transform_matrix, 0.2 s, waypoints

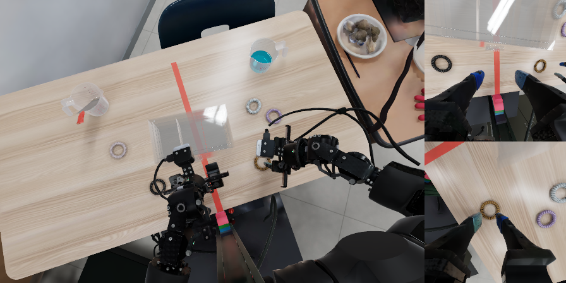R 201 -184 72, 15 38 -91, 91 -41 -2, 25. L 213 15 115, 34 -20 -92, -2 -98 20, 56. Camera 152 -1 768, 20 -6 -98, -29 -96 0
right matrix: 0.383 0.911 0.154 0.201 0.830 -0.412 0.375 -0.184 0.405 -0.016 -0.914 0.072; gripper: 0.025
left matrix: 0.939 -0.016 0.342 0.213 0.055 -0.979 -0.196 0.015 0.338 0.203 -0.919 0.115; gripper: 0.056

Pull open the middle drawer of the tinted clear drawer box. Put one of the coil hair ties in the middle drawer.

right matrix: 0.356 0.924 0.137 0.184 0.849 -0.381 0.365 -0.190 0.389 -0.013 -0.921 0.063; gripper: 0.030
left matrix: 0.938 -0.027 0.346 0.213 0.046 -0.979 -0.199 0.014 0.344 0.202 -0.917 0.116; gripper: 0.057
